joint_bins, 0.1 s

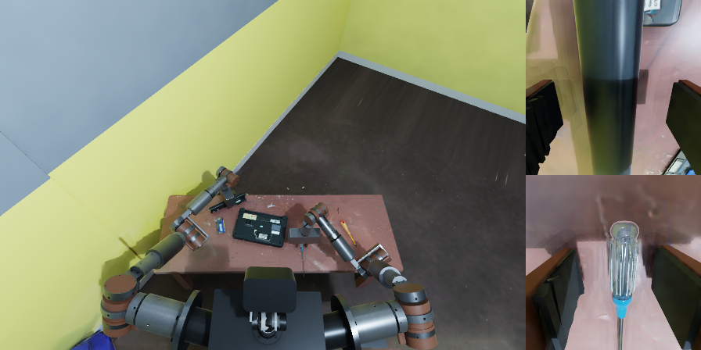R joints -62 81 63 -92 24 112 40, 395 -179 19, 0 1 -100, 4 -100 -1, 40. L joints -141 -97 120 -41 -20 88 23, 618 217 35, 0 0 -100, -86 -51 0, 59. Camera -129 12 1384, 57 1 -82, 3 -100 1

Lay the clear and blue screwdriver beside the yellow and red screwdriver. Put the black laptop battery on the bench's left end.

128 128 128 128 128 128 128 118 128 128 128 129 128 128 128 186
